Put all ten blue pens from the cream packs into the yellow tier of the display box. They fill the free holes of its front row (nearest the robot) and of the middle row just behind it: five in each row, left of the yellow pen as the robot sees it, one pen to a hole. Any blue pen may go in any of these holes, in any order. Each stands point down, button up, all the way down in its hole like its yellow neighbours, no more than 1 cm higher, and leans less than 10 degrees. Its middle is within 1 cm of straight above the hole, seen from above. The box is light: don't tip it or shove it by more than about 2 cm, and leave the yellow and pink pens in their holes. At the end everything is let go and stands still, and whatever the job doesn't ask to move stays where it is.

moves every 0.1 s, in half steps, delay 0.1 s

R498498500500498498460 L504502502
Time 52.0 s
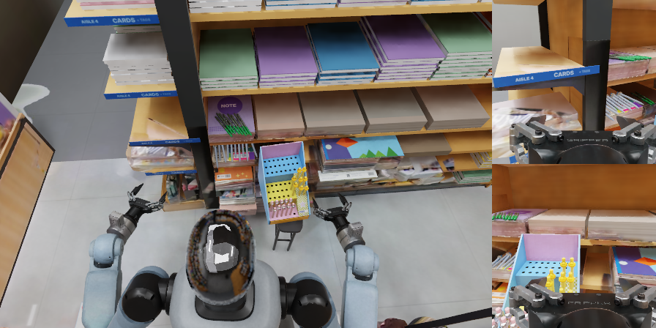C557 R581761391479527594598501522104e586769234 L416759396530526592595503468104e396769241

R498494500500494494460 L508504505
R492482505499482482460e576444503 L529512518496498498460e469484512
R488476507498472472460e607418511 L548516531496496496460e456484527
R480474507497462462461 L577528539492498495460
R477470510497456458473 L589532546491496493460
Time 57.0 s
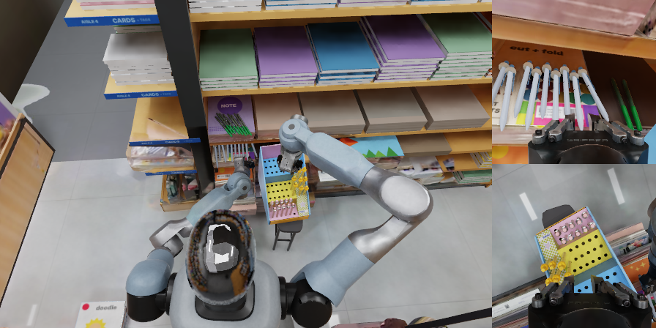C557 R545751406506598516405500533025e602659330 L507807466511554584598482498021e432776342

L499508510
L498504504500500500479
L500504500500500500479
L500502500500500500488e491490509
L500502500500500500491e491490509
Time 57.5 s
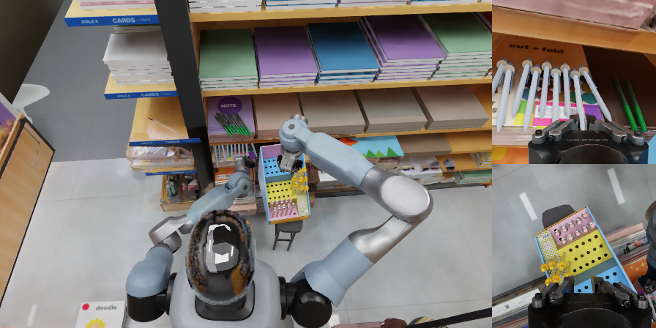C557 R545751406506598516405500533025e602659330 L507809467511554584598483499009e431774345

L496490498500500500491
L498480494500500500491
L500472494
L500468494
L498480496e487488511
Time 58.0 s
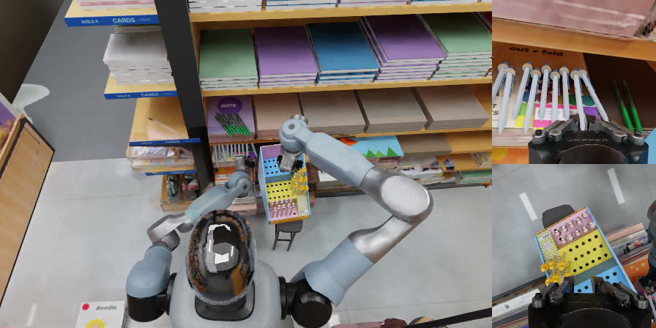C557 R545751406506598516405500533025e602659330 L507805466510554583599483499009e429772347

L498490500e489488509
hold
hold
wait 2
L501498488
L502498474
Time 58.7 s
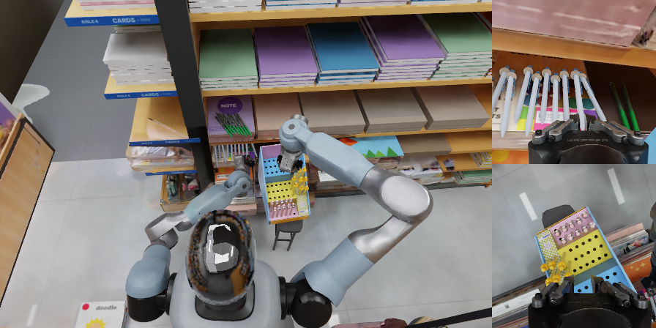C557 R545751406506598516405500533025e602659329 L506803466510554584599483499009e427771347

L508498437
Re485478493 L507506403
Re481474493 L514506407
R504498500 L513504427
L507504457
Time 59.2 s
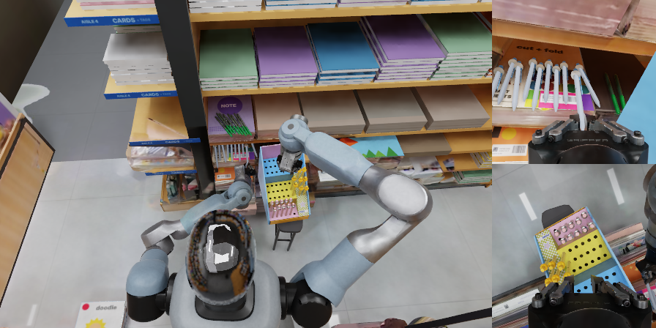C557 R545751406506598517405500532025e600656329 L507801451510553584599483499009e423775342

L502508478e488498499
L498500474510502499491e475500492
Re488486497 L498482464522504502491
Re486484497 L506476437528508502491
R500500500 L507478419530510500491
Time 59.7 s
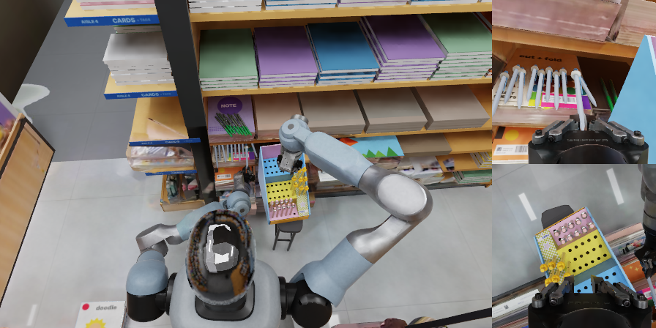C557 R545751406505598517405500533025e598655329 L507796444511543590599484496009e417776338

R478498507496500500500 L506476413532510500491
R457494515492498503500 L506476413532510502491
R430490531488496503500 L506478415532508502491e468520444
R413488540484496505500 L500478418532508502491e470520442
R401484545484496505500 L502480416530508502491
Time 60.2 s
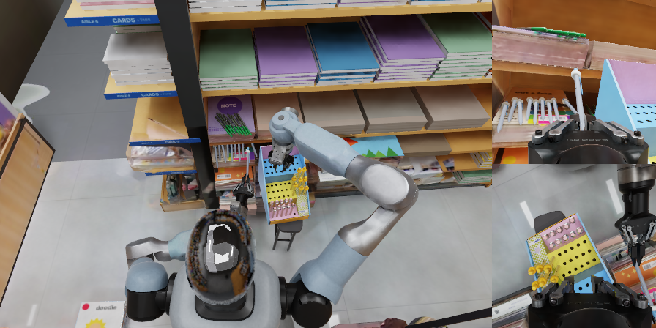C557 R534750408503600509405500531025e589653335 L507785426517512598598489484009e407779328

R403484549484498505500e400506565 L500478418530508502491
R413490544486498505500e410514558 L502476418530508502491
R427498541490500503500 L499478420530508502491e477512449
R460508527494500502500 L499484432528508502491e483512451
R481512513 L498492444526506502491
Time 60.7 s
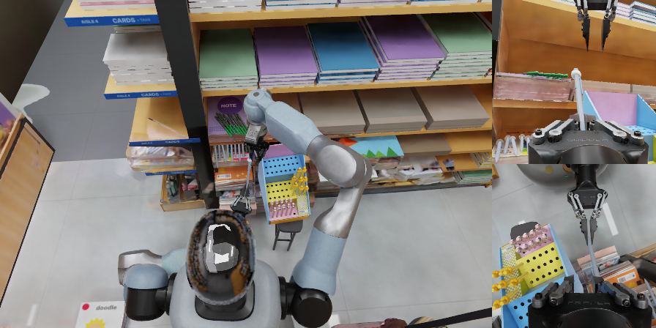C557 R513748417500600497404501528025e568655350 L507775407524481595597497475009e401781319

R498508506 L498502468516504501491
R498506502 L499512486
L500508494
L500508494e501508484
L500508496e501508484
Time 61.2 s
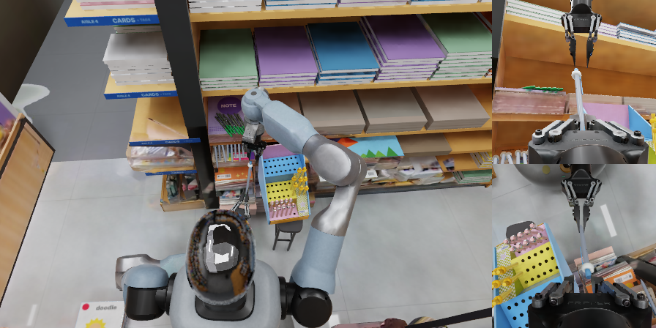C557 R511749418499600496404500528025e566656351 L507773402526471592596500473009e400781315

L500508496
L502506496
L502508496
L502506496
L502506496
L502506496
L502508496
L502506496
L502504496
L502504496
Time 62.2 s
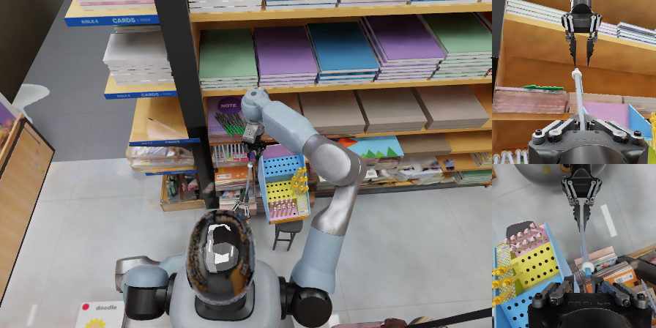C557 R511750418499600496404500528025e566656352 L507774402526472592596499473009e400782314

L502504496
L502504498
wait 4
R496498502500498498500
R492496503498496496500
R488496503498494494500
R488498507497494492500
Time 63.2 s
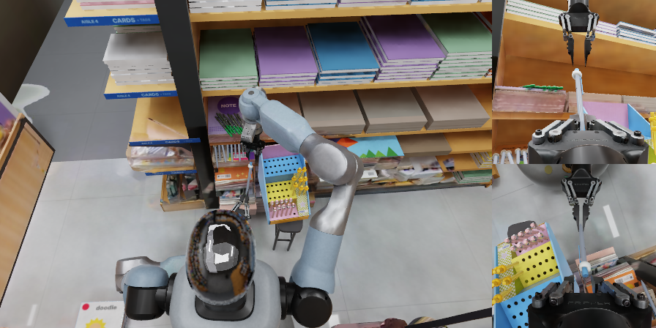C557 R510749419501600496403503526025e564657353 L507774401526472592596499473009e400782313

R492512503498496494500
R498524500
R504520500
R504514496 Le501506488
R504506498500500500475 Le501506486
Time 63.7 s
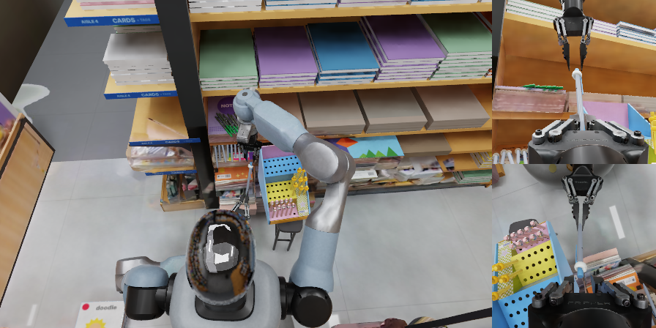C557 R509752419505600495403506524025e560658355 L507774401526472592596499473009e400782313

R504504498500500500475e510508503
R504502498500500500484e510510505
R500502498500500500492
R500502498502498500492 L502498498502500502523
R502502500506496500492 L502498498502500500523
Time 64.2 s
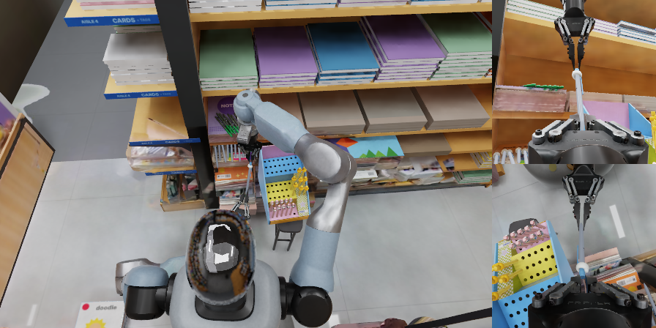C557 R509753419505600495403506523009e563659354 L507775402526472592596500473010e400783312

R508500499522484502492 L500500504498500500520
R514498499536474504492 L497506510496498500506
R551500484542470503492 L493516543486494499500
R583508478542468501492e649502424 L491528575474490500500
R609516475540468501492e668532412 L489524597472488500500
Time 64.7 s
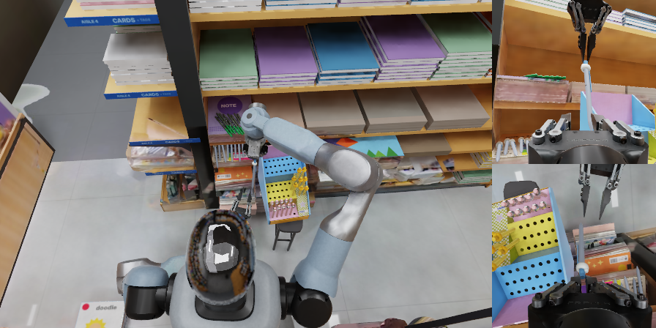C557 R516752423501597525400500507009e579656344 L506779406524481595597498475031e402783312

R604522471540466503492 L487522605472488500500e535510520
R606536473536470504492 L487526607470488500485e544512521
R604552471530474504492 L483530607468486498485
R584558474516486503492 L485528607468486500489
R562558476504494502492 L485522609470486500500
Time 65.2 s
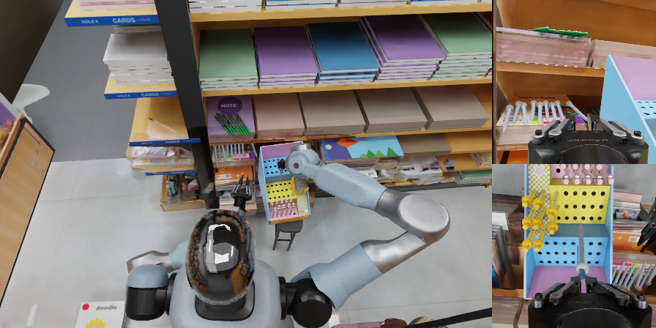C557 R544759421490582556402500482009e615671321 L504791430514511598599492487018e412785319

R531534488 L485524609470486500500
R515524491e505500490 L484528611470486500500
R502510494e496486496 L483522609470486500500
R502502498 L485520603468486500500
L487508577470486500500
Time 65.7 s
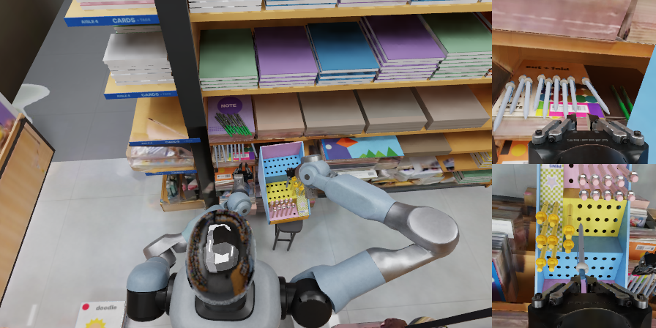C557 R551765419488582557402500480009e621676315 L503801455504541591600490500017e426782333

L488500555474486502500
L492494533484492501500e518462551
L495488520492496501500e493462545
L489486515
Re496490498 L497486510
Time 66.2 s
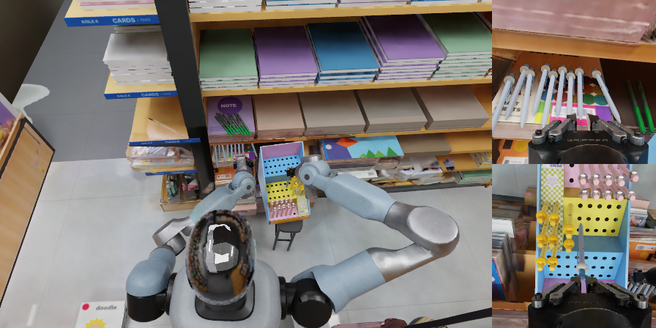C557 R551765419488581557402500480009e621676315 L501803463498557582599491508017e434776344

Re496490498 L496490506
L496490506
L496488506
L496488506
L496490506
L496490506
L496488506
L496488506
L496490506
L496490506
L496488506
R502504498 L495492514502502500500
R502506498 L496494524504504500500
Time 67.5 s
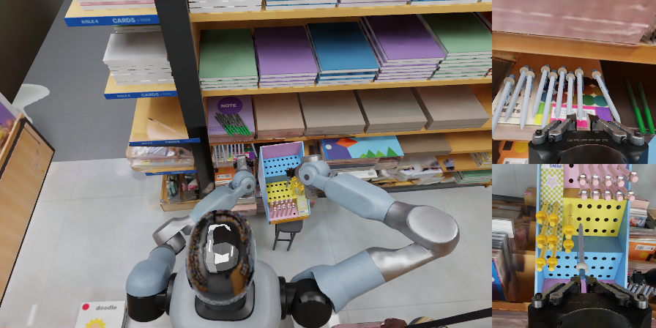C557 R551765419488582557402500480009e620675315 L502803463498557582599491508017e434774345

R504512496 L491502541504510502500
R506516496498500498492 L490506553504514502500e462460535
R504516496e494494504 L483508549504510502500e468458536
R502510500 L485504543504504504500
R502508506 L498506526
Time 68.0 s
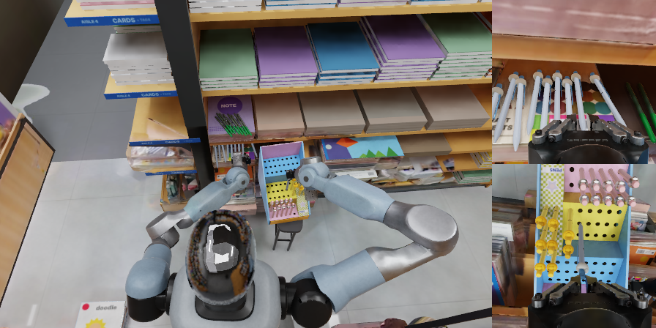C557 R551768418489582556402500479009e620674316 L501807472506555583600491499017e429770349

R503510510 L499502520
R503514508 L499496514
R502512506 L499492510e491482515
R504514502 L498492506502500500483e487480517
R504514500 L494492506502500502483
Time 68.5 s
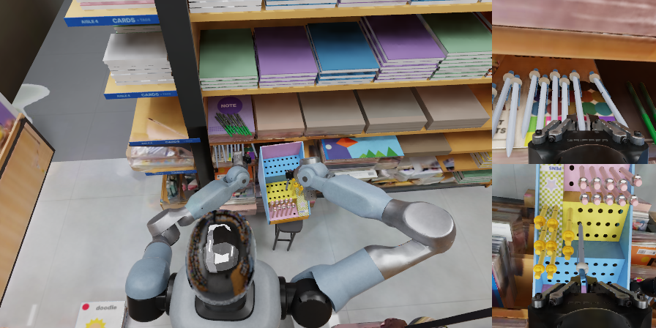C557 R551770419489582556402501479009e619674318 L502809474506555583600491499013e429768351

R504514500 L494490506502500502490
R502510500 L494490506500500502491
R502506500 L496480498500498500491
L499470492502498500491
L505462488e483486509
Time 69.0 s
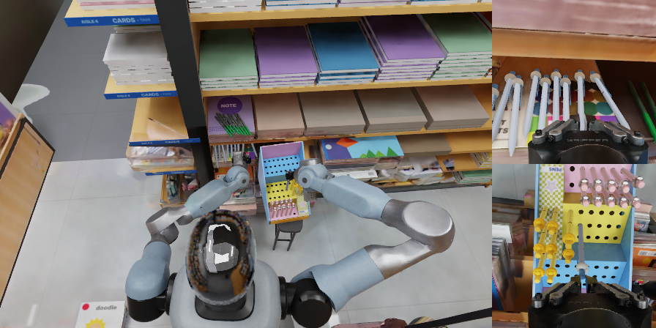C557 R551772419489582556402501480009e619675318 L501808473506555583600492499009e428766352

L505464484e483484509
Re496492500 L502468496
Re496492500 L502476504
L498488506
L498488506
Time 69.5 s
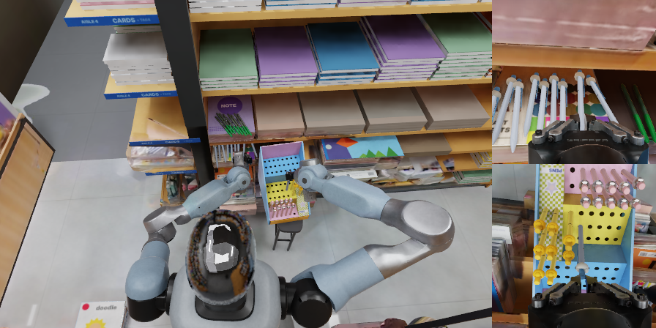C557 R551772419489582556402501479009e619674318 L502804470506555583600491499009e426765353

L496488506
L496488506
L498488506
L498488506
L496488506
L496488506
L496488506
L498488506
L498488506
L498490504
L498492504
L498492504
L498492504
L498492504
L498492504
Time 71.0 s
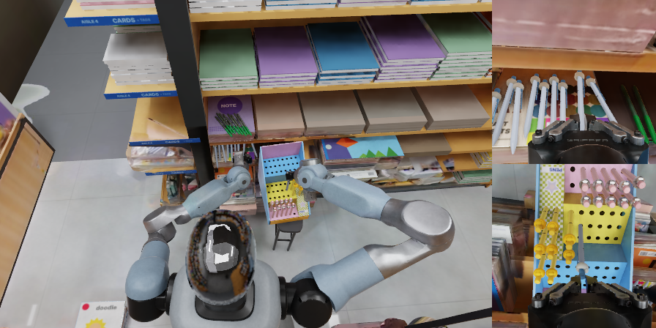C557 R551772419489582556402501480009e619674318 L502803471506555584600491499009e426765353

L498494502
L498496502
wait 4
R500506500 L499498486
R500510500 L500498472
R500524500 L507500431
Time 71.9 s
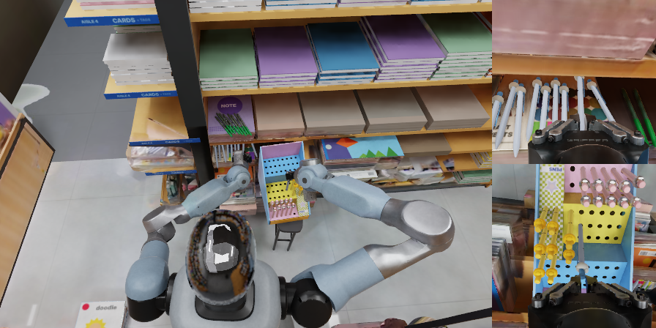C557 R551772419489582556402501480009e618674319 L501801470505554584600492499009e425765352

R500534500 L511506397
R502532498 L517506399
R502524498 L516504419
R500512498500500500514 L509506453
R500506498500500500509 L504508478
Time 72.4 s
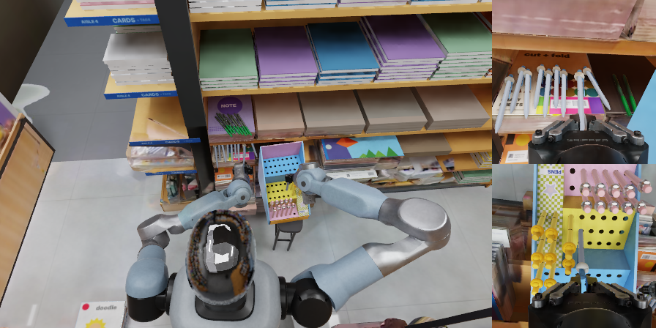C557 R551778419489582556402501480009e618675320 L503800452505554584600492499009e419770346

R500486496500500500507 L502498474510504499491
R501470492 L501488458520506499491
R491458493496502500500 L509486429526508498491
R482456495492504501500 L515476419532510498491
R454450503482512501500 L514474411532512498491
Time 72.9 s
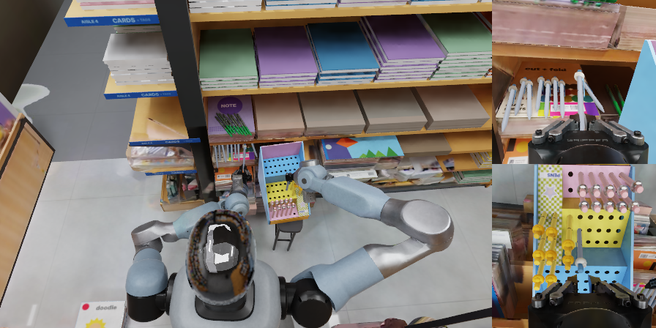C557 R550773418489584554402499481017e616672320 L503793444509538592599492494009e413772341

R434446506472520500500 L512474411532512498491
R419438514470522500508 L512474413532512498491e470528440
R419438518468526500508 L512476413530510498491e474530436
R419438518466526500506 L508480413528510498491
R417436520468526500500 L508474415530510498491
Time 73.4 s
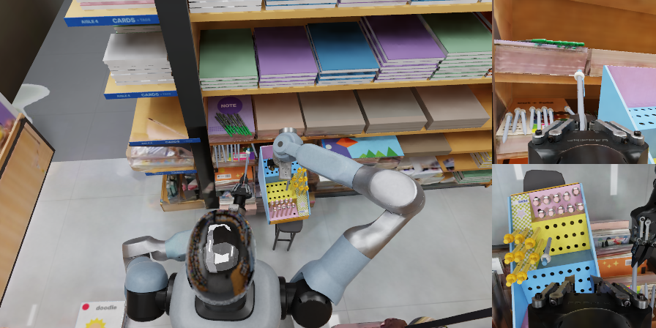C557 R532761416496596529400496502024e595657335 L505782425518506598598494483009e405777329

R419440520468528500500 L506476415532510498491
R417444520466528500500 L508476415532510498491e484520445
R431460521472522500500e412522560 L505484429528508498491e488520447
R445476522480518501500e439536552 L502492442524506498491
R471496512488510503500 L500500468516504501491
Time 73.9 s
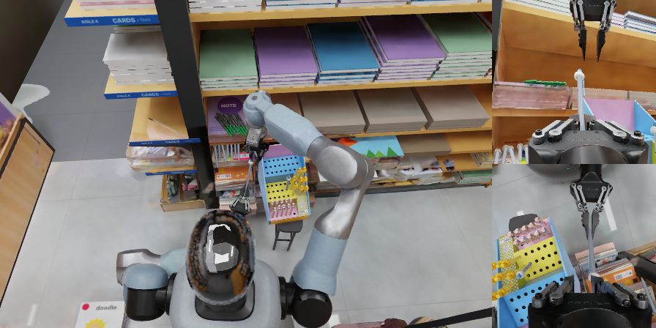C557 R513748418500600500403500525025e568653348 L507772406525476594597499474009e400779319

R489506509 L501510484
R500506502 L500508494e501508482
R500506498 L502506494e501508482
R500504498 L500508494
L502506494
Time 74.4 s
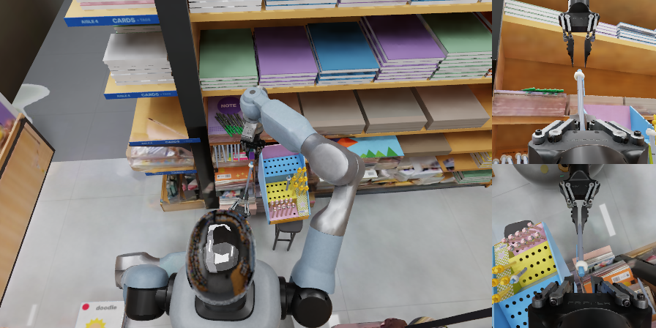C557 R510748419499600497404500528025e565656351 L507772404526471592596501473009e399780317

L502506496
L502506496
L502506496
L502506496
L502506496
L502504496
hold
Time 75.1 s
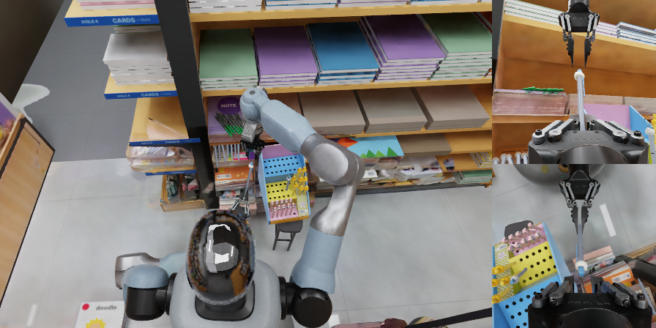C557 R510749419499600497404500527025e565656352 L507773403526472592596500473009e399780316

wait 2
R500506500
R500512500
R502518498498500498500
R504522498
R504516500
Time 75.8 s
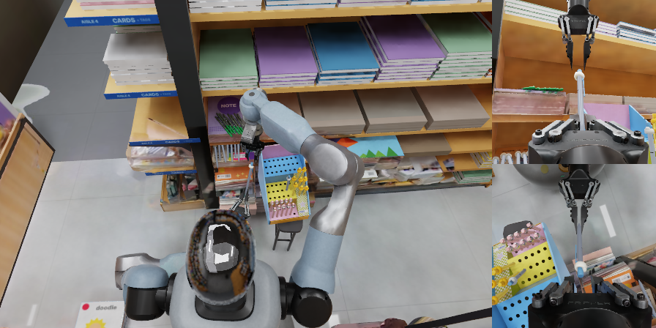C557 R510751419499600496404500527025e565657352 L507773403526472592596500473009e399781316

R502508498
R500502500500500498475e506510506 Le501506486
R500502500500500498475e507512508 Le501506486
R498502500500500500484
R500498502500500500492
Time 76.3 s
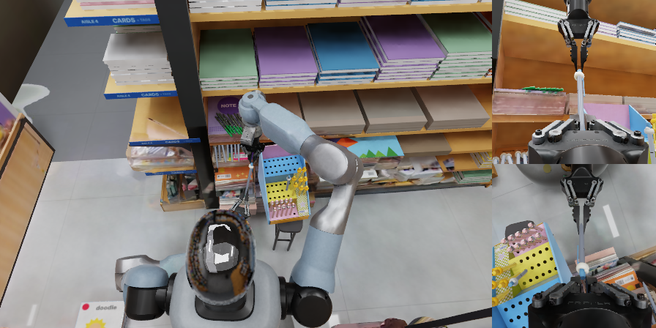C557 R510753418501600496404502527009e565658353 L507773403526472592596500473009e400781314

R500498502504498500492 L500500500500500500523
R500498502508496499492 L500498500500500500523
R506498500522484500492 L500500504500500500520
R512496499536474500492 L499504510498500500506
R549498481542468499492 L493520541484494501500
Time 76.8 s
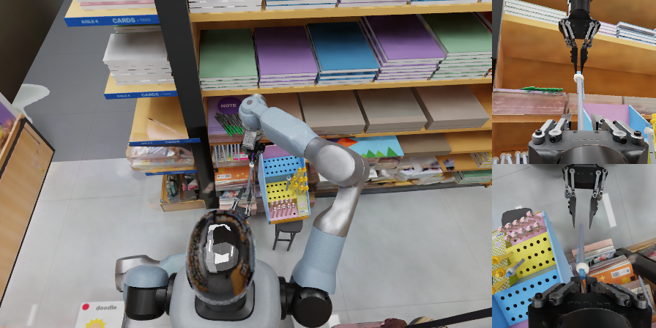C557 R511753421500600508402499520009e572657349 L507773403526472592596500472031e400782315

R580502468542466499492e645504418 L487530567474488502500
R606506461540468499492e666532404 L486524583472488502500e527510510
R601512457540466499492 L484526589472488502500e531512512
R605530459538470499492 L478532592470484502487
R605550457532474500492 L482538589468484504487
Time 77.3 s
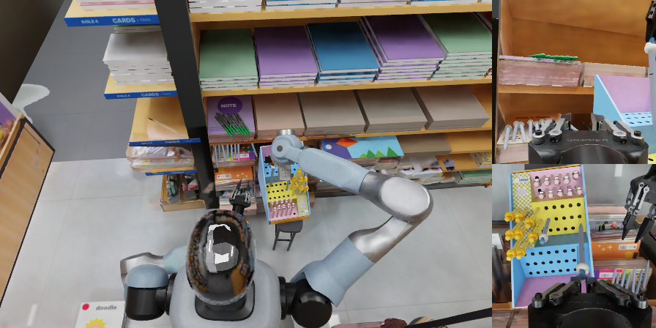C557 R535753418494588547401499490009e605662328 L504784420518498598598497482030e405783317

R585564460516484501492 L480526594470486504491
R568564467504494502492 L478528596470486502500
R541546483 L479528598470484502500e559502540
R519532489 L481528598470484504500e565498546
R504512498e498488496 L480528596468484504500
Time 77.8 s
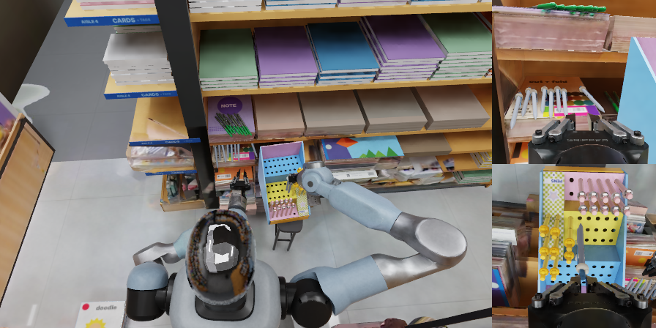C557 R552765412489582556402500480009e625680309 L501796441506529596600496495019e417784326

R502506498e494484498 L476526596468484504500
L481512575472486504500
L484504555472486504500
L492496533482490503500e518460559
L494486522492494501500e494458553
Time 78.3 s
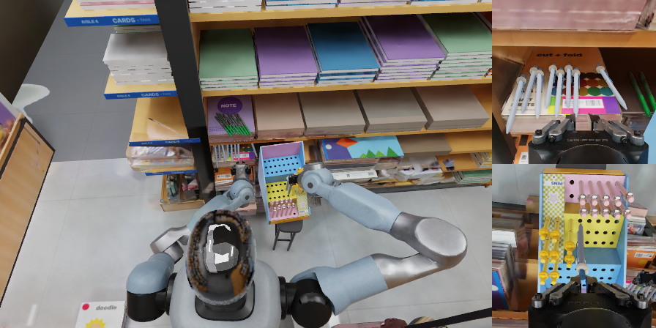C557 R553766411489582556402500480009e624679309 L498803456495554584600499506019e432780337

L489488515
Re496488498 L493488511
Re496488498 L496492506
L496490506
L496490506
